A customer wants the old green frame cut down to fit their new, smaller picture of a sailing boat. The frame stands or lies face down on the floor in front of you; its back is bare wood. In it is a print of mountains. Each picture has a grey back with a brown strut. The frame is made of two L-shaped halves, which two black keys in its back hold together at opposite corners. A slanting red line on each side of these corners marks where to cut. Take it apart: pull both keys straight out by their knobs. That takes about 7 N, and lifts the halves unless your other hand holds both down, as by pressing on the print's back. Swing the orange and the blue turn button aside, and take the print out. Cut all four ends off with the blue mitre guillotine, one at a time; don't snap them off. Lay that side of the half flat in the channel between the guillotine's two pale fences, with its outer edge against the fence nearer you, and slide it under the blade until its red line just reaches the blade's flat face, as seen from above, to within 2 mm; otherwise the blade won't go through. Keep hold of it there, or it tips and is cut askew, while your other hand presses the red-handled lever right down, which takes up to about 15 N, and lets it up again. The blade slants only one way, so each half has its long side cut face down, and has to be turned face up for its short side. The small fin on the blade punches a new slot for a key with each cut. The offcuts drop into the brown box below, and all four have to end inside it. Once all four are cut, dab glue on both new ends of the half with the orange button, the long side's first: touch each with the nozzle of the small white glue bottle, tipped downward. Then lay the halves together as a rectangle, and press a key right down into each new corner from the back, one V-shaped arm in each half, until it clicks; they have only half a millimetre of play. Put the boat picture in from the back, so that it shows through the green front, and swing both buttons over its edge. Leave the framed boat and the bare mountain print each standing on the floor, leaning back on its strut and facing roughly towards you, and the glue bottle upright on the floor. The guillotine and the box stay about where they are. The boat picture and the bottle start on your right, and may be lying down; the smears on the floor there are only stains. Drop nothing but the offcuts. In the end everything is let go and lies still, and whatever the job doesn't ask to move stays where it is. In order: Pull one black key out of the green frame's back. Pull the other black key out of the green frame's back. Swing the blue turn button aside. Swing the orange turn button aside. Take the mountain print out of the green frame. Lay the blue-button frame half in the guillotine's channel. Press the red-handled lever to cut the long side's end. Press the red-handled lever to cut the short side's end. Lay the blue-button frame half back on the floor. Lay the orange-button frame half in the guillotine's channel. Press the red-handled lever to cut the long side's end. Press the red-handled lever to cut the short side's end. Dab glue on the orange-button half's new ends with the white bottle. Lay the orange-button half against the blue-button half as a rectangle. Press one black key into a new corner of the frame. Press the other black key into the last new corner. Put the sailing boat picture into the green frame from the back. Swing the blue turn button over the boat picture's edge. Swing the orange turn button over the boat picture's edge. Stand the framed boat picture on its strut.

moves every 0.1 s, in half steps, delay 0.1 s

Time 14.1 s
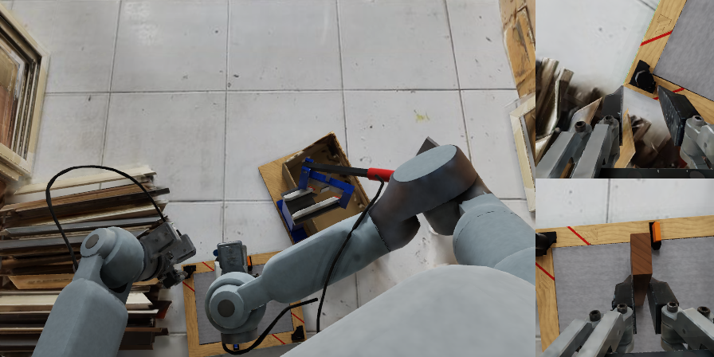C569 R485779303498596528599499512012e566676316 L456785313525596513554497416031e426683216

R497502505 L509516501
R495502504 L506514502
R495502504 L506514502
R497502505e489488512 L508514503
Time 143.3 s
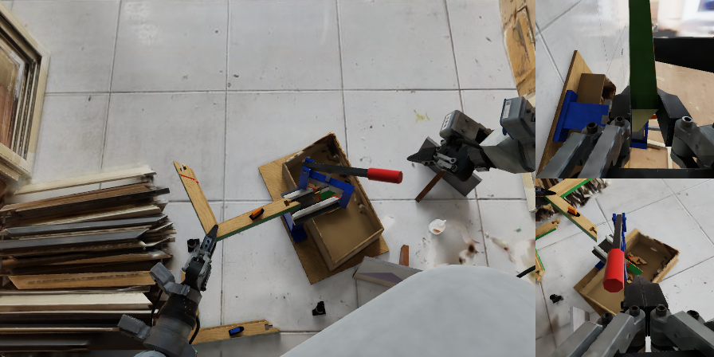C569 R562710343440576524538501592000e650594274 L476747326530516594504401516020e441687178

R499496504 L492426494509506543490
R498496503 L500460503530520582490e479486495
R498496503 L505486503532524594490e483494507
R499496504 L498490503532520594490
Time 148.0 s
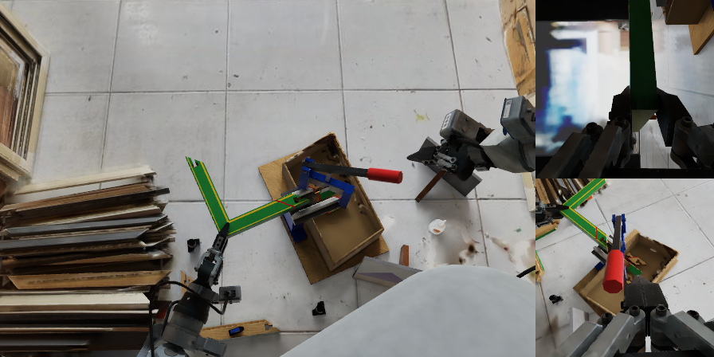C569 R562710344440576524538500592000e650594273 L482758331536503593499600497020e440691202

hold
L505502503501502498490
L513506506501506498490
L528518512
L536528515
L546524515
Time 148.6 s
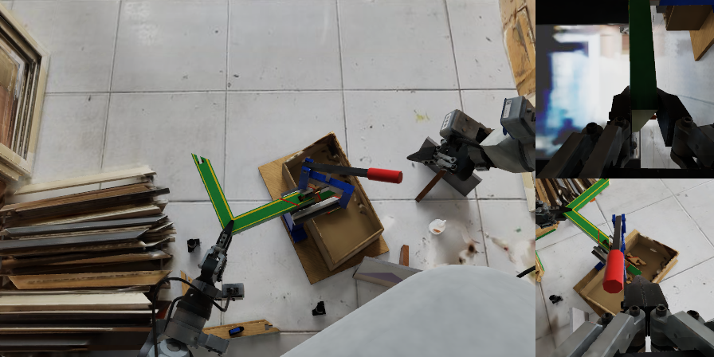C569 R562710344440576524538500592000e650594273 L487760334538501592501600498020e443692206

L542518517
L543510518
L542508517
L527506510
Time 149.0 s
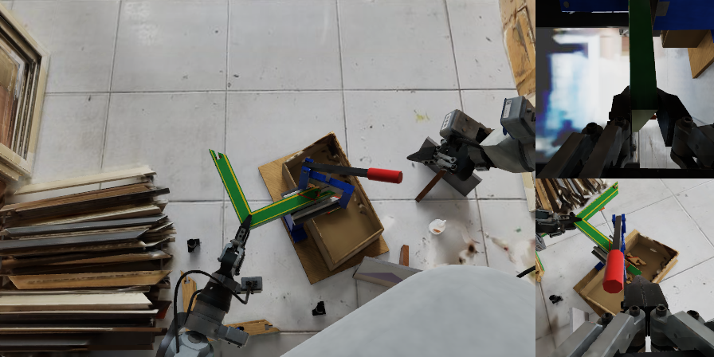C569 R562710344440576524538500592000e650594273 L495762338538501592501600498020e448694210

L521506508
L521506508
L526504508
L520504507
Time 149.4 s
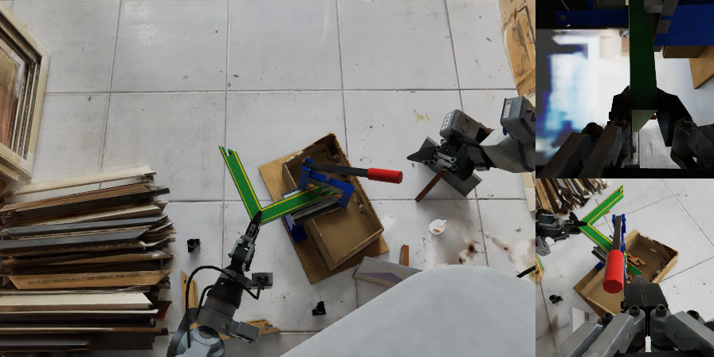C569 R562710344440576524538500592000e650594273 L500762339538501592501600498020e451695212

L514506505
L514506505
L517506504
L514506505e499498512
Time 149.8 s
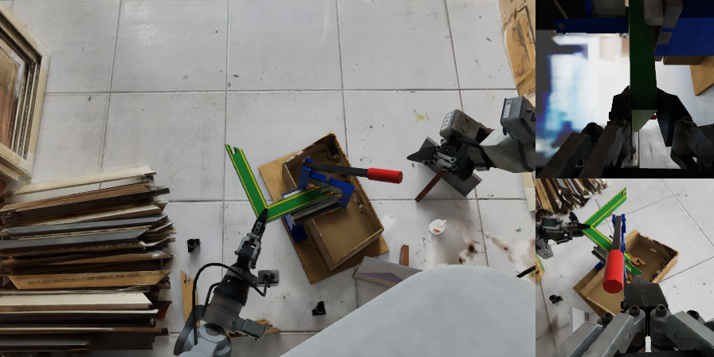C569 R562710344440576524538500592000e650594273 L502762340538502592501600498020e453695213

L509508501e496498512
L504508501
L503508500
L500504500
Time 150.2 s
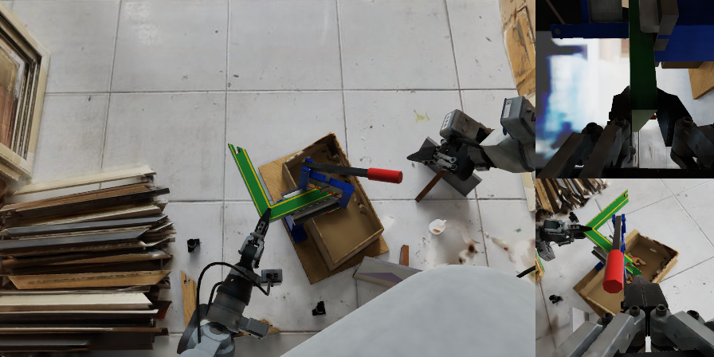C569 R562710344440576524538500592000e650594273 L503763341538502592500600498020e453695215

hold
hold
R483508493
R467514484
R455520473
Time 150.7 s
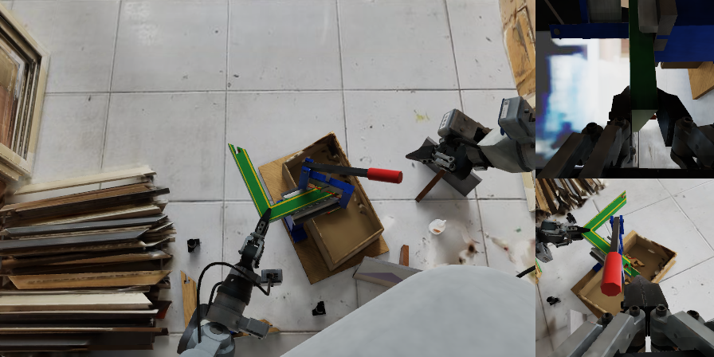C569 R560710343440576526539499592000e650595275 L503763341538502592500600498020e453695215

R456522472
R477534477
R498542482
R521556488
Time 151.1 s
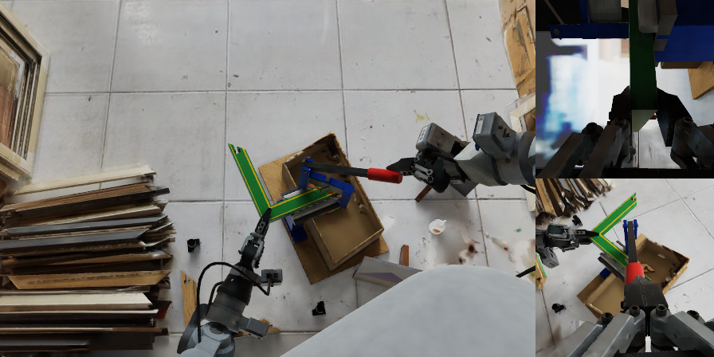C569 R554715340439575525538500593000e649597279 L503763341538502592500600498020e453695215

R528562488
R530570485
R528572485
R522570486
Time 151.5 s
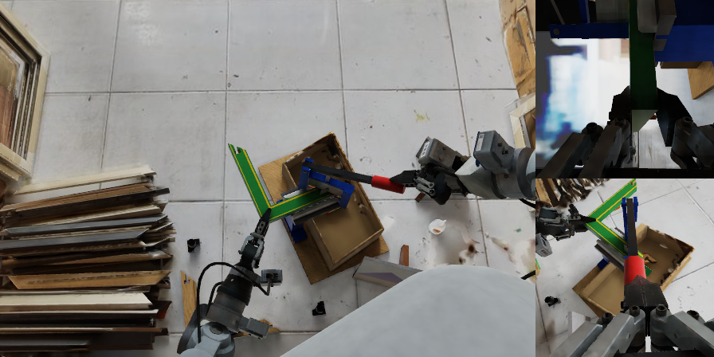C569 R557726339438574526538499593000e647600286 L503764341538502592500600497020e453695215

R525570486496502495500
R518548488
R511538491
R507536493
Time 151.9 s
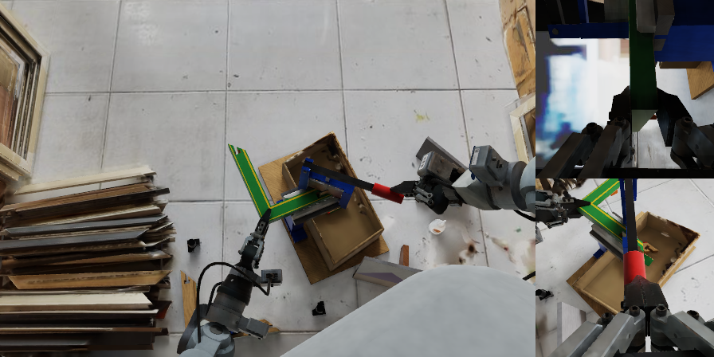C569 R560735338440575526539500592000e645603293 L503764341538502592500600497020e453695215

R507536493
R505530493
R505526493
R505522493
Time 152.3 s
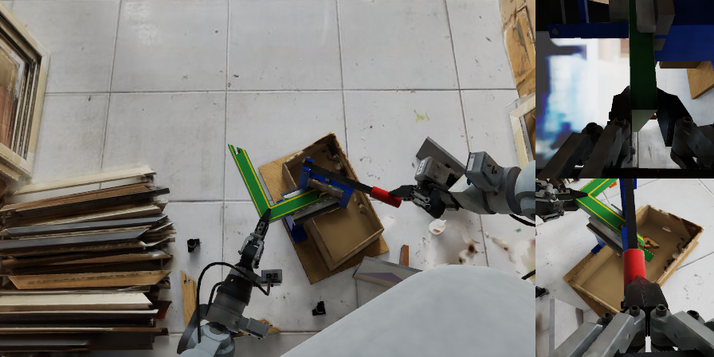C569 R560740338440575526539499592000e644606296 L503764341538502592500600497020e453695215

R505520493
R503522495
R505524493
R505524493
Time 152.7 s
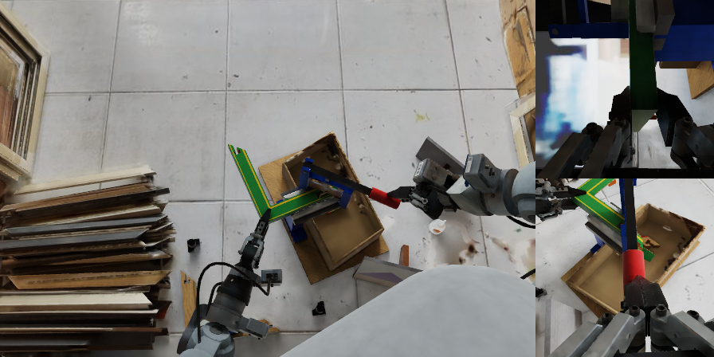C569 R559742338439575526539499592000e643607298 L503764341538502592500600497020e453695215

R506518492
R506510492
R506508492
R506508492
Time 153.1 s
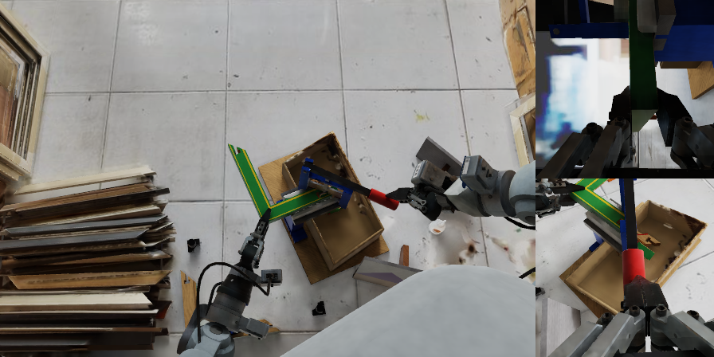C569 R559744338440575526539499592000e643608299 L503763341538502592500600498020e453695215

R506506492
R503504495
R501502498
R501502498
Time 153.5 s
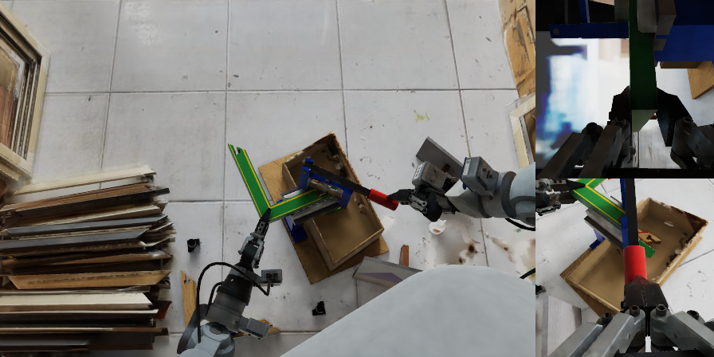C569 R560744338440576525539500592000e643608299 L503763341538502592500600498020e453695215

R501502498
R501502498
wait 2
R501460498
R501418498
R485390511
R467388516
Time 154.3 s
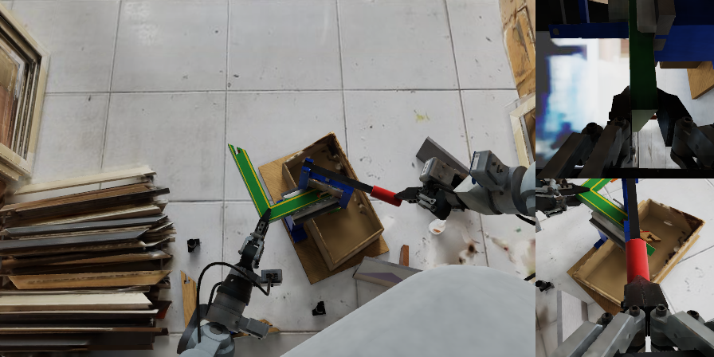C569 R562733336441577524539501592000e646602290 L503764341538502592500600498020e453695215

R452390520
R444392524
R475412524505498503500e505470465
R514434522505498503500e503466465
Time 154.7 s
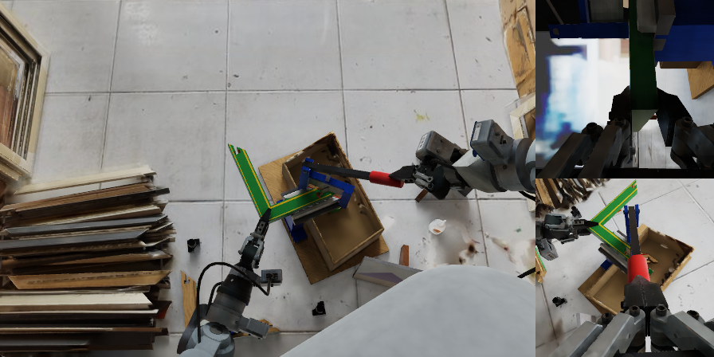C569 R554714340440576524538501592000e649596279 L503764341538502592500600498020e453695215

R533468516
R522484518
R512492514
R512492514
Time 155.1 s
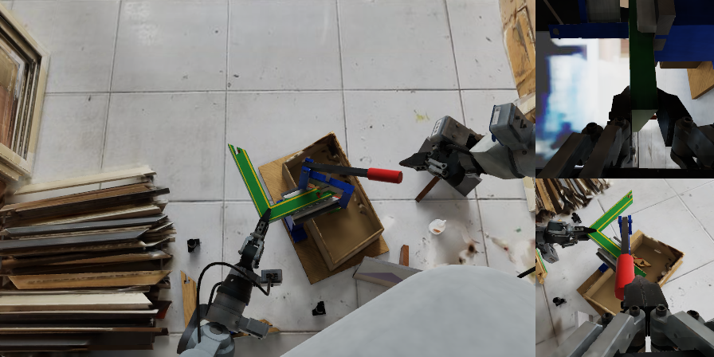C569 R560710342440576524538501592000e649593276 L503764341538502592500600498020e453695215

R514492512
R512492514
R511492513
R506492509
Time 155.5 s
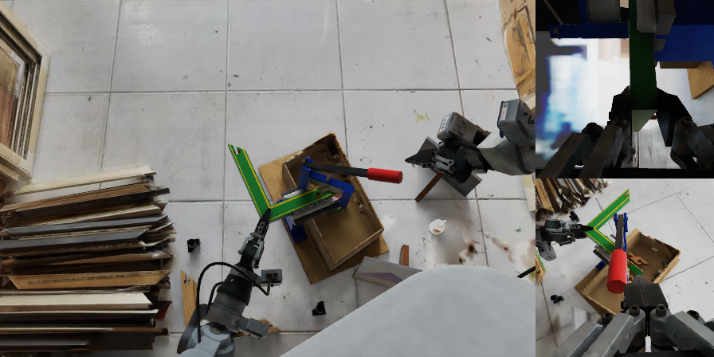C569 R562710343440576524538501592000e649592275 L503764341538502592500600498020e453695215

R503492507
R498492506
R498494506
R498494506
R498494506
R498494506
R498494506
R498496503
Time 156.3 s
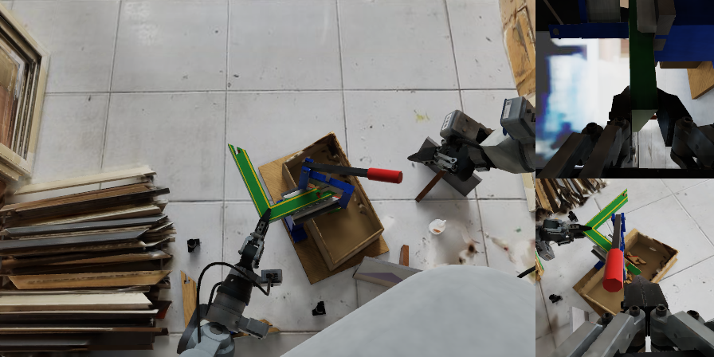C569 R563710344440576525538500592000e649592274 L503763341538502592500600498020e453695215

hold
hold
R523498489509508509540 L476498488
R548500477517518517540 L450494477
R568518460514522515540 L436486472
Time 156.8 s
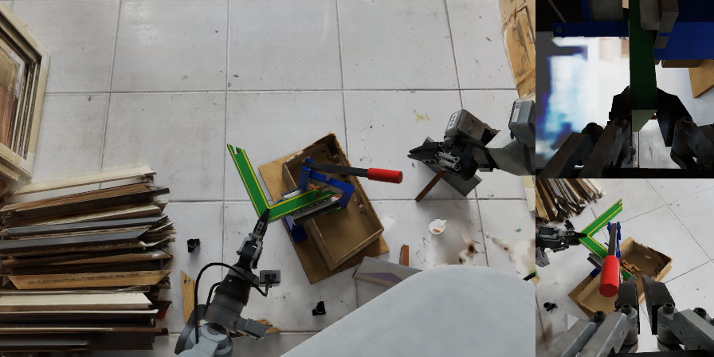C569 R566708343437569534544496590028e649590272 L499763339539502592500600498020e449694212

R563522459510520514532 L444474475
R555526468507518510520 L457456477494498501490
R551530477505516506510 L463446476489496502490
R538526481504512505500 L472434478492496501490
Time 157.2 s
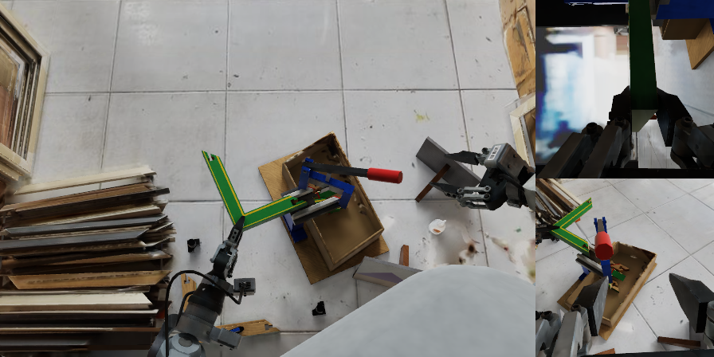C569 R577712337436561548556493583060e649588268 L487758334536509593497600492020e438690203

R535530485502510504500 L476430478492496501490
R534534487500508503500 L470434476489494502490
R534536487500508503500 L470436476492496501490
R531536490500508503500 L473434479492496501490
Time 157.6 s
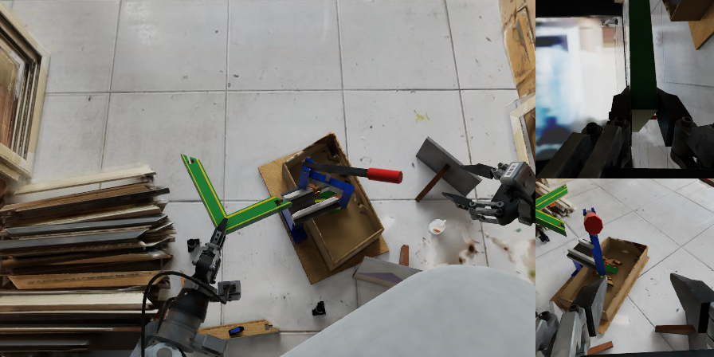C569 R584717335438558553562494578060e650591270 L480746330533517593495599484020e426682191

R530540489497508500500e506530502 L469438478489496502490
R527538492497508500500e509532491 L469438478490496503490
R531546495498508499500 L486460488483488458490
R533556494498508499500 L502484494472482414490
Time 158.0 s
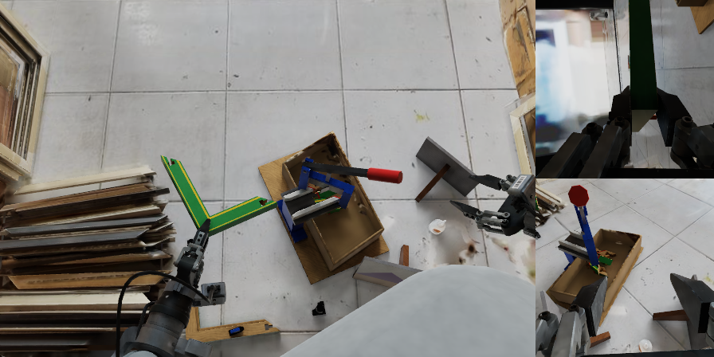C569 R590725334441558556566495575060e650596273 L473736326530523593507596474020e420675183

R533562491496508499500 L506498495470480403490
R534564490496508499500e499546526 L498500499469478405490
R531566490497508498500e498548523 L501500498470478403490
R529564494497508498500 L500498497470478403490e537518475
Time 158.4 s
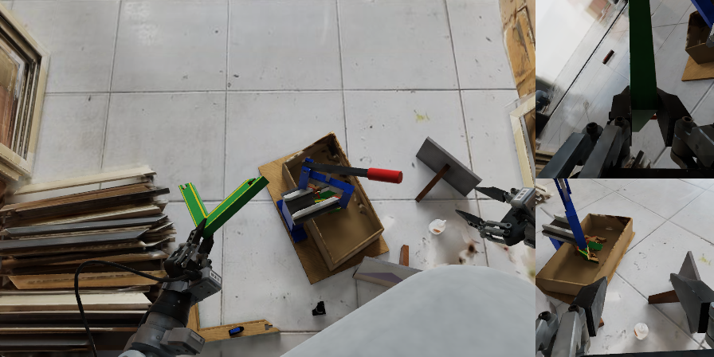C569 R596738333445559559571496570060e650605279 L474736326532522592572558461020e424677179

R522564493497506498500 L498502496469478405490e537518475
R525566493498506499500e512564452 L497500498469478405490
R521566491499508502500e517576407 L498498499470478403490
R522566493502510501500 L498500499470478403490
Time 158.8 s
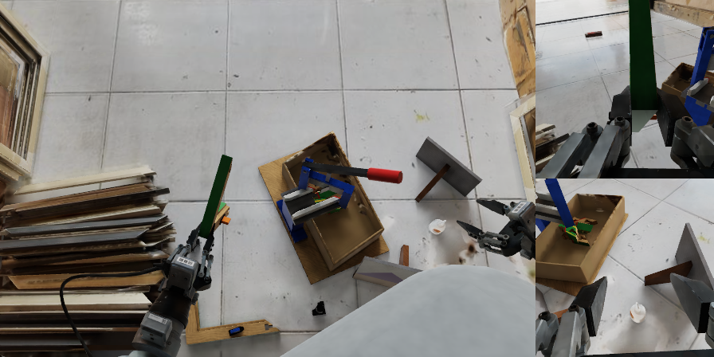C569 R601751330448561560574497567060e651617274 L474737326532520593594485470020e431680175

R518564495503510502500 L500502497469478405490
R517564493502508504500e489590401 L498504496469478405490e548518480
R515568489504508505500e477600391 L500502497470478403490e555520478
R518564498509514509500 L497502498470476403490
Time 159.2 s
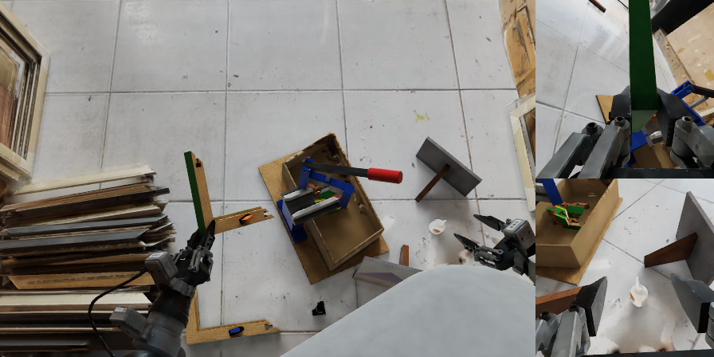C569 R603764327449558564578499563060e649635256 L475737326532518593561421495020e439683172

R507562507512514511500 L492504497468478404490
R498564503511512513500e437614433 L495504497468478404490
R497542500505508506500e451576441 L477500515489494443490e524516515
R510514507503506500500 L462496532508512481490e486514547
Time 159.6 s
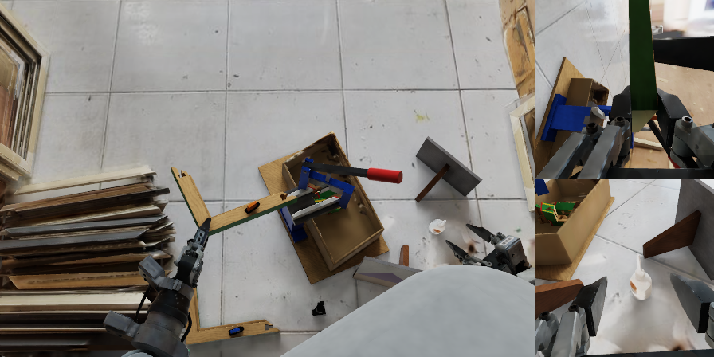C569 R602775327450550571583502556060e641653243 L476736326533515593503401515020e445686173

R508496513 L436500545513516495490
R501498506e484514471 L438498547515516493490
Re478518462 L442504544513516492490
R505498503 L447506543512516494490
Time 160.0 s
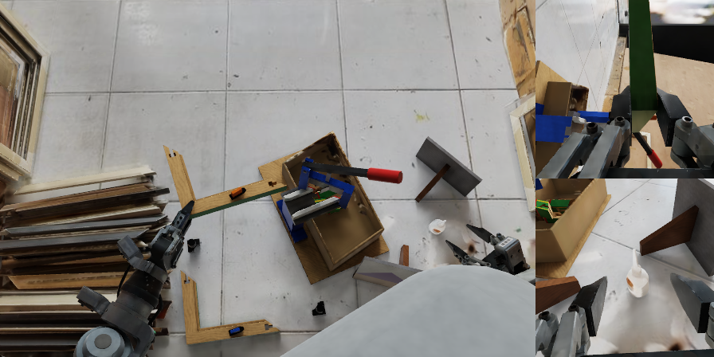C569 R603775328451550571582501557060e637657238 L466734335545502589499400503020e439688187

R503498502 L448504542511514495490e444488593
Re481514475 L456506535511512495490e446480587
Re477518467 L463510525507512497490
R502498504 L478514514501506498490
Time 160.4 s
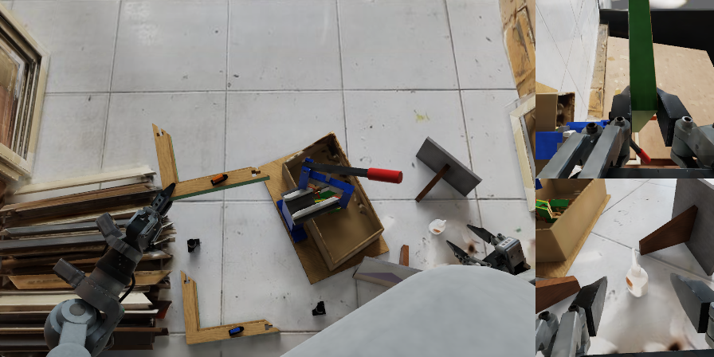C569 R603775327451550571582501557060e635659234 L458732342554493584495400495020e431686202

R501496508 L481508513501504498490
L486504510504506498490e476482541
Re484514481 L480502515e470478545
Re479516478 L483506510502504501490
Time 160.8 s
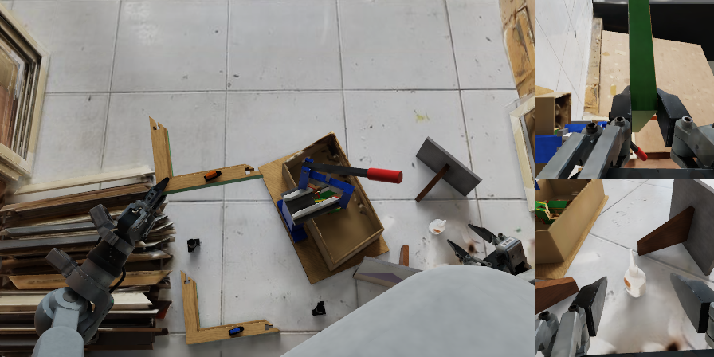C569 R603775328450550571582500557060e633660232 L455732345556490582493401492020e428684211

R502498504 L485506507503504500490
R502498504 L484504508501504498490
L484504508501504498490
Re483512486 L484504508e488484538
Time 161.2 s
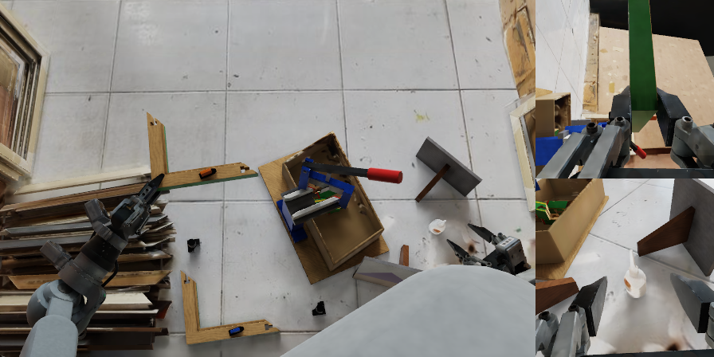C569 R603775328451549572583500556060e631662229 L453732347559487580492401490020e426682217

Re483512486 L489506505e487486525
R502498504 L497506498
R502498504 L497504498
L497502498
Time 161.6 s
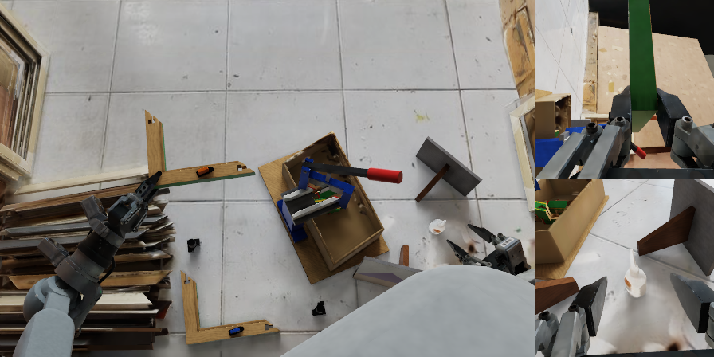C569 R603775328451550572583500556060e629664228 L453732348559488579492401491020e424681220

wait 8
R497520505500500500495
R493542510500500500495
R487554511
R487552508e459550520
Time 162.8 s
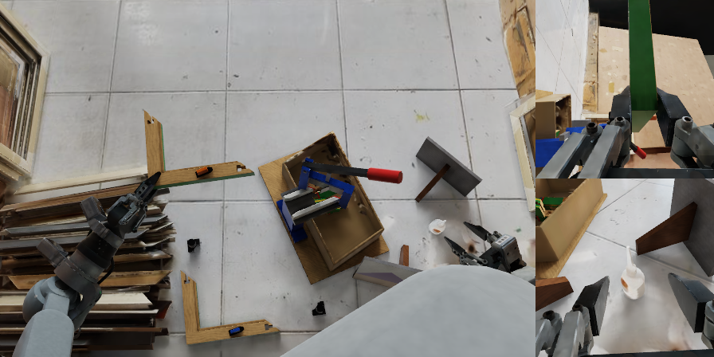C569 R602781331451549572582500557055e626668231 L452733347559488580492401491020e424681220

R492534504e465536507
R496522512
R494520515
R488520514
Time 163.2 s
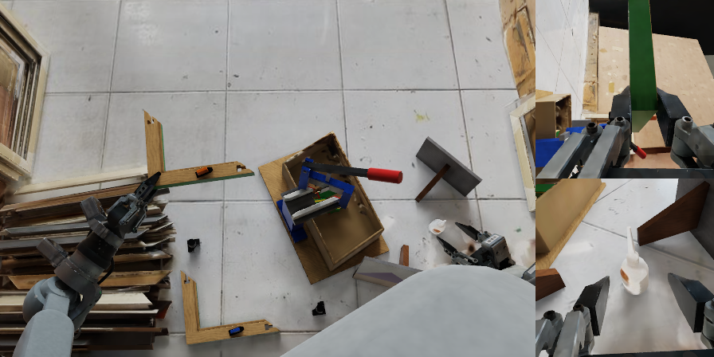C569 R600786334451549572583500556055e621674234 L452733347559488580492401491020e424681220

R488516506
R489514505e478518499
R489512505e477518498
R493508510
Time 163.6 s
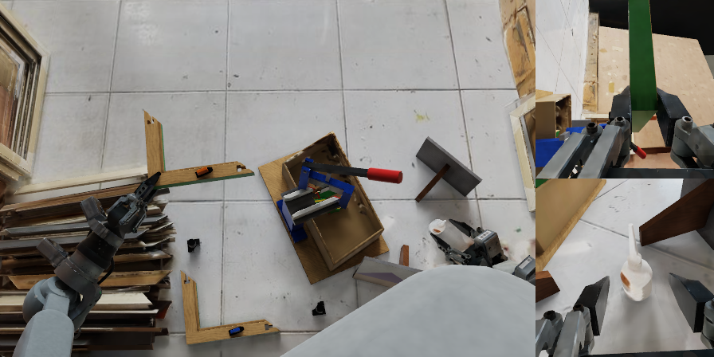C569 R598788336451549572582500557055e618677236 L452733347559488580492401491020e424681220

R496508509
R494510505
R494508501499502502494
R495504497499500502494
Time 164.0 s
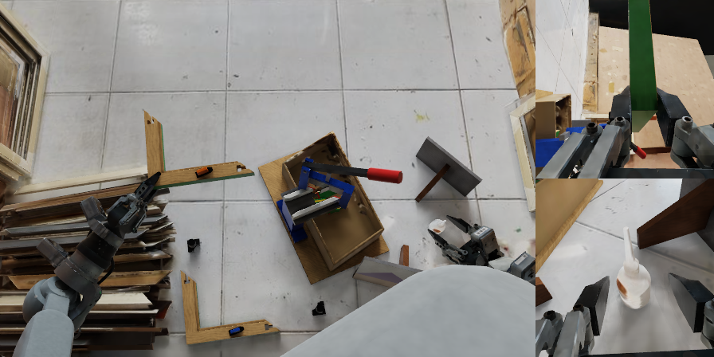C569 R597789338451549572583500556054e617679237 L452733347559488580492401491020e424681220

R496504495499500502488
R498504496500500500488
R498502496500500500488
R496502495500500500488
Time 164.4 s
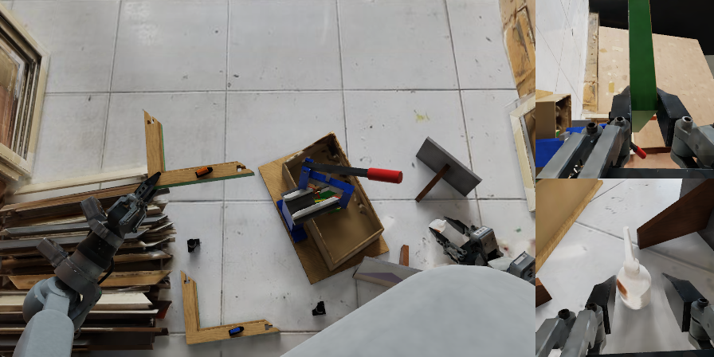C569 R597789338451549572583500556039e616679237 L452733347559488580492401491020e424681220

R496502495499500502488
R497504493497500500488
R497504493498500499488
R497504493500500500488
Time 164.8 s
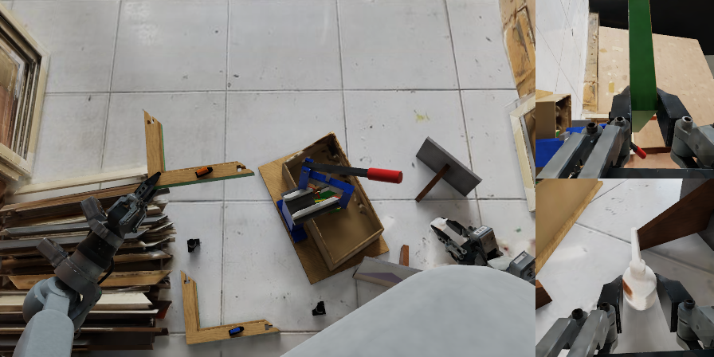C569 R597789339451549572583500556029e616679237 L452733347559488580492401491020e424681220

R499504492499500502494
R499504492499500502494
R497504493500500500494
R497504493498500499504
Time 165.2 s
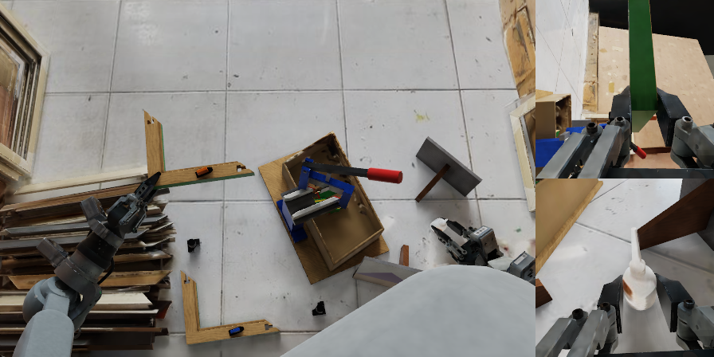C569 R597789338451549572583500556029e617679237 L452733347559488580492401491020e424681220

R496504495
R497504493
R499504492
R499504492
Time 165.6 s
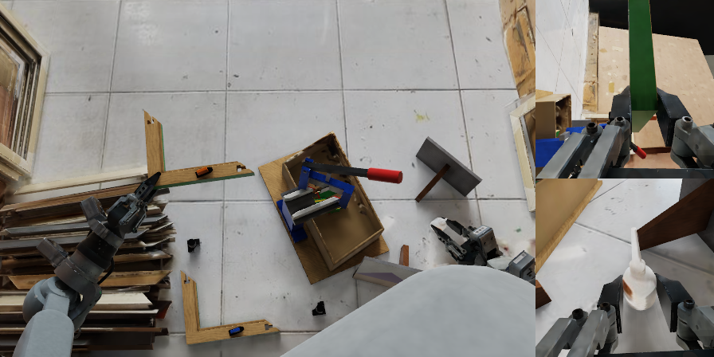C569 R597789338451549572583500556029e617678237 L452733347559488580492401491020e424681220

R499504492
R499504492
R499504492
R497504493
R499504494
R499504494
R499504494
R499504494
R499504494
R498504496
R498502496
R500502497
R500502497
R500502497
R500502497
R500502497
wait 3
R500472497
R500442497
R494408515510492490500
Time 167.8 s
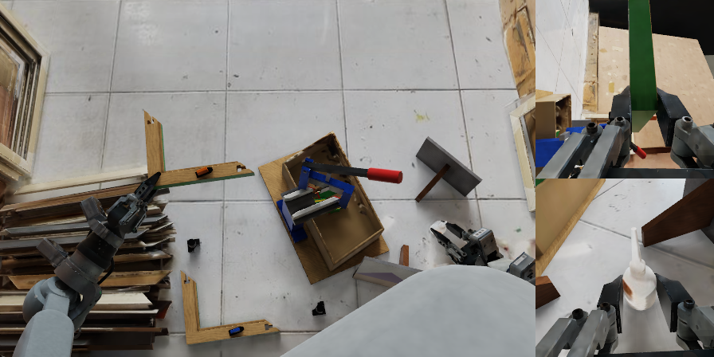C569 R597786335451552570583502556029e619675233 L452733347559488580492401491020e424681220

R486392537518484478500
R475378546517480473500e539442462
R467372547515478472500e541438470
R461370551517478473500
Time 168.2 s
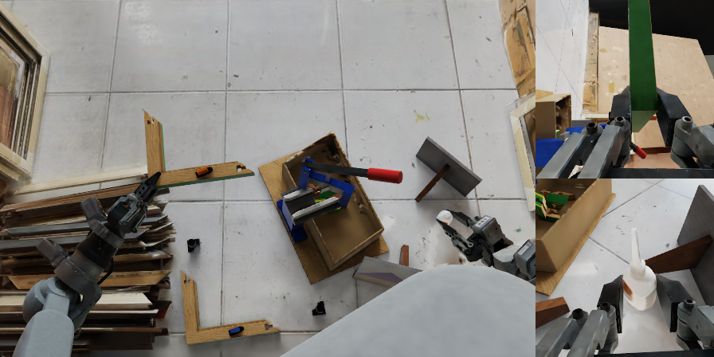C569 R594768339453556568573482566029e627663226 L452733347559488580492401491020e424681220

R461376548514476473500
R458386542511476474500
R457390543512476472500
R455396539514476473500
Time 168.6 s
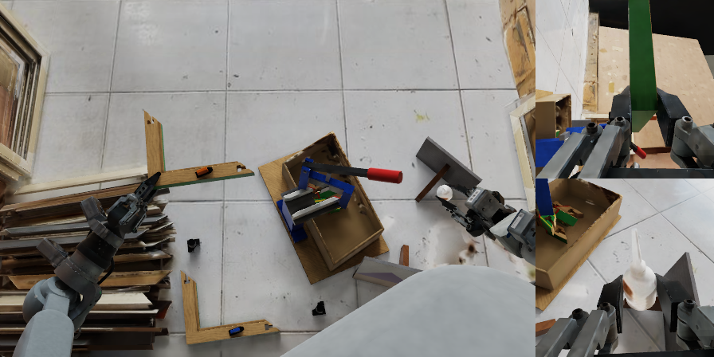C569 R588748345455563563557465575029e636651226 L452733347559488580492401491020e424681220

R455398539514474473500e547442538
R455406536511474474500e545442547
R451410534513474475500
R449418530513474475500
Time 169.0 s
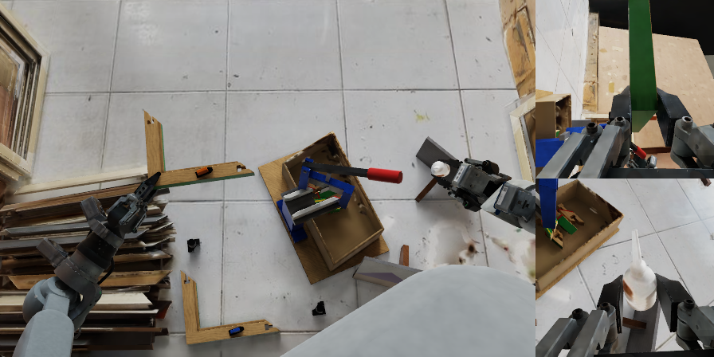C569 R581732351458568560535451580029e644641233 L452733347559488580492401491020e424681220

R450422529513472475500
R449424530513472475500e529454562
R450430529513472478500e528454568
R447434523513472478500
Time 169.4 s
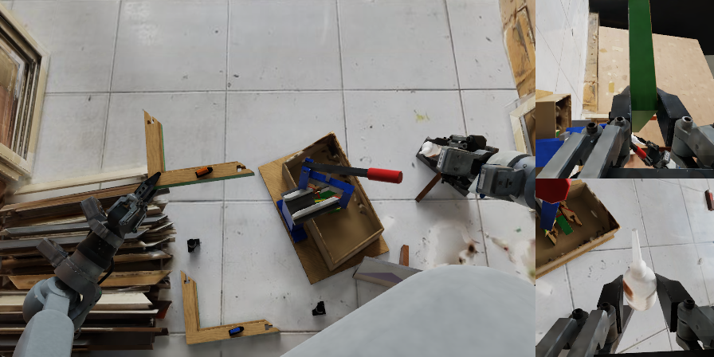C569 R573720356460572557510441580029e649634244 L452733347559488580492401491020e424681220

R449440523515472476500
R445442522515470476500
R445446522515470479500
R442450520515470479500
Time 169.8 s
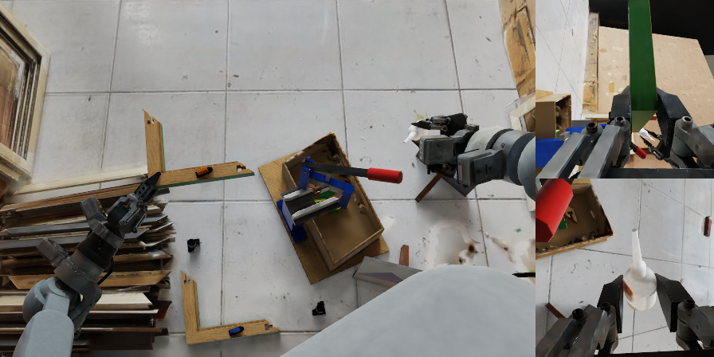C569 R565711359463574556483436575029e651627257 L452733347559488580492401491020e424681220

R443454518515472479500e502462577
R441458517517470480500e499462578
R441464514517470480500
R440470512517470483500
